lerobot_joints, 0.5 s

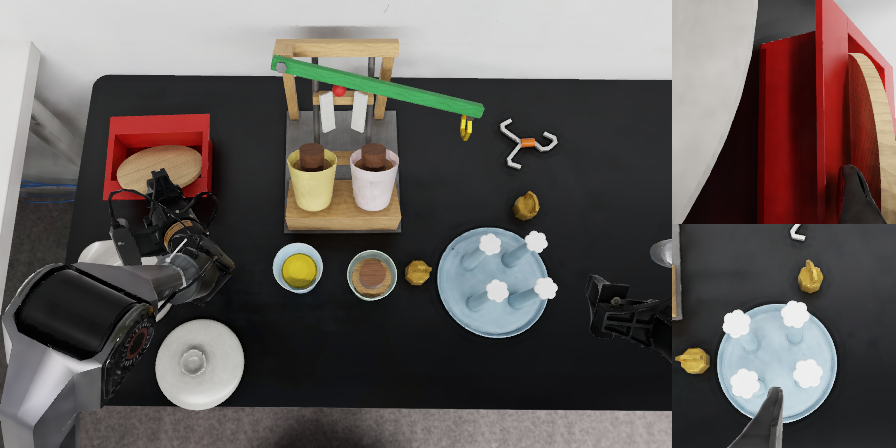R joints -9 51 -45 3 54 -3, 228 -323 327, 54 -7 -84, -12 -99 0, 85. L joints -26 132 -55 -71 -53 -55, 438 269 87, 72 50 -48, 55 1 83, 23. Camera 149 -6 859, 28 -1 -96, -2 -100 0
{"right_j1.pos": -9.2, "right_j2.pos": 51.1, "right_j3.pos": -44.6, "right_j4.pos": 2.5, "right_j5.pos": 54.1, "right_j6.pos": -2.7, "right_grip.pos": 85, "left_j1.pos": -25.7, "left_j2.pos": 131.7, "left_j3.pos": -55.2, "left_j4.pos": -70.7, "left_j5.pos": -53.5, "left_j6.pos": -54.7, "left_grip.pos": 23}

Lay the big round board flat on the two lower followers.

{"right_j1.pos": -9.2, "right_j2.pos": 51.1, "right_j3.pos": -44.6, "right_j4.pos": 2.5, "right_j5.pos": 54.1, "right_j6.pos": -2.7, "right_grip.pos": 85, "left_j1.pos": -25.4, "left_j2.pos": 131.8, "left_j3.pos": -55.4, "left_j4.pos": -70.1, "left_j5.pos": -52.5, "left_j6.pos": -55.3, "left_grip.pos": 22}
